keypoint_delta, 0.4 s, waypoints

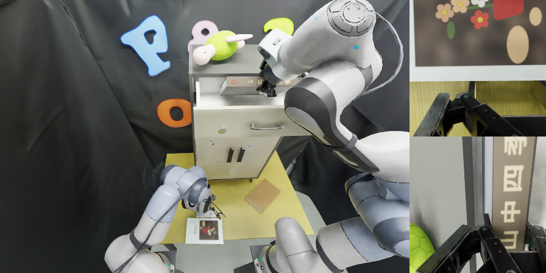R 211 286 541, -4 70 71, 3 71 -70, 38. L 13 1291 355, 0 95 -30, -100 0 0, 74. Camera 1309, 1 73 68, 100 -1 0

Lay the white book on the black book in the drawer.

R501500501503526474500472527 L495498483505498494496499498
